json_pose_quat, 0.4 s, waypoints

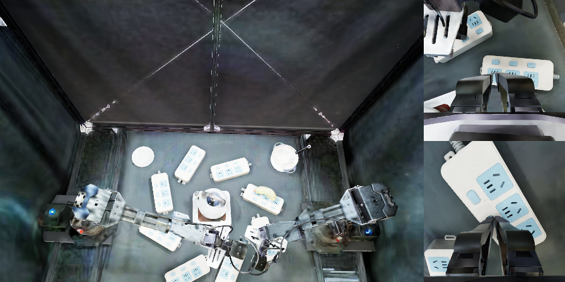R -66 -206 41, 0 -2 -100, -36 -93 2, 0. L -110 -79 126, -11 -52 -85, -96 29 -6, 0. Camera -225 13 1247, 44 -1 -90, 3 -100 2
{"right": {"position": [-0.066, -0.206, 0.041], "rotation": [0.008, 0.983, -0.183, 0.001], "gripper": 0.000}, "left": {"position": [-0.110, -0.079, 0.126], "rotation": [0.206, 0.566, -0.776, 0.187], "gripper": 0.000}}

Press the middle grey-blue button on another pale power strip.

{"right": {"position": [-0.084, -0.205, 0.063], "rotation": [-0.023, 0.988, -0.149, -0.012]}, "left": {"position": [-0.173, -0.087, 0.110], "rotation": [0.190, 0.526, -0.813, 0.158]}}
